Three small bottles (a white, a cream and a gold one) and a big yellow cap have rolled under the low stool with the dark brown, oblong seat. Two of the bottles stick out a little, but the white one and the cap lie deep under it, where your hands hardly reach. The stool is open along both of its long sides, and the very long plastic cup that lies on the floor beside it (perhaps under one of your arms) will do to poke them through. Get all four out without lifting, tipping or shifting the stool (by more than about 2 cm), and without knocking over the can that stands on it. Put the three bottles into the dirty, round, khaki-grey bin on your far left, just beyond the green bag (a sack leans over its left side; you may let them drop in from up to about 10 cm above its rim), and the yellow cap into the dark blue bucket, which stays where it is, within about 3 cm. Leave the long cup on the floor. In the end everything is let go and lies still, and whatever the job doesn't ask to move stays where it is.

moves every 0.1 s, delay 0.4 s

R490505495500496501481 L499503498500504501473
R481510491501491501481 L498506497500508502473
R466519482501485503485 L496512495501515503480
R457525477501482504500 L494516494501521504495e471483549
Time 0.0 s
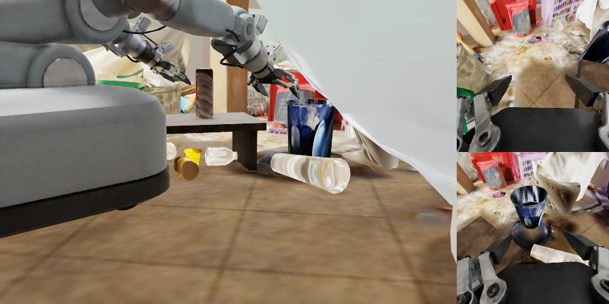C512 R537540598549561562579500438102e454479473 L463536677565558549558502419101e341483587

R451530473500479504500 L491519494501523505500e473480556
R447532472500477505500 L493519493502524505500
R447533473498476506500 L493520492501524505500
R448533476497476506500 L492520493501524506500
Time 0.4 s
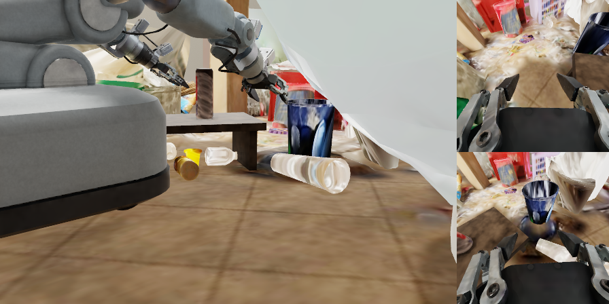C512 R527544595537560571588503452083e457472465 L463539675571560537544504410075e336480596

R451531481496477506500 L492520494502524506500
R453531483495477506500 L493520494501524505500
R459526488495479506500 L492520494501524505500
R464524491494481506500 L492520495502524505500
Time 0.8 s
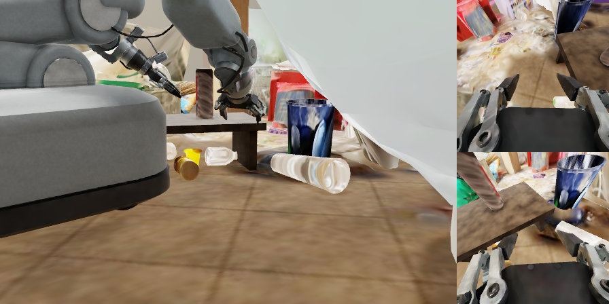C512 R508554586511561579597509480083e465462456 L461545671576563515513507401075e328473615

R471520495495484505500 L493520494501524505500
R476517496495486504500 L493519495501524505500
R484513497496490502500 L493519496502524505500
R490508499498494502500 L494519496501524505500
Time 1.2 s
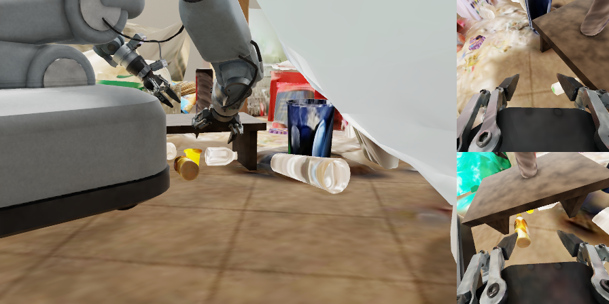C512 R486567579476566572597519515083e476462458 L457553667571569486472509404075e332468634

R495504499499497501500 L495518495501524505500
R498502500 L495518495501524505500
L495517495501523505500
L495517495501521504500
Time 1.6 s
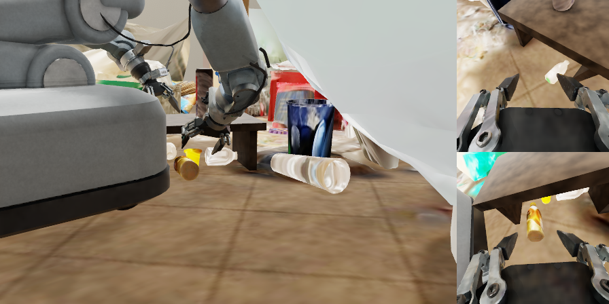C512 R477572577461568562592525530083e482466463 L454561663556574464439508421075e341469646

L496514496501518504500
L496512497501515503500e525497515
L498508499501511502500e518494515
L497506500501507502500
